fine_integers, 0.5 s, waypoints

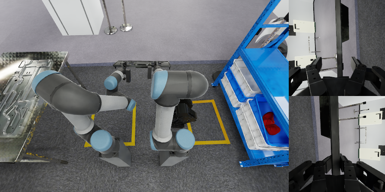R 594 -102 242, 90 10 -42, 42 -4 91, 12. L 546 123 275, 87 -25 -41, -42 4 -91, 60. Camera -199 -21 1030, 53 1 -85, -1 -100 -2
59361,-10239,24186,15261,15675,10798,1162,54624,12291,27504,-14018,17252,-11776,6000

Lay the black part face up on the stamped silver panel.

59324,-10236,24178,15267,15657,10786,42,59804,11287,24242,-15258,17660,-11168,6000
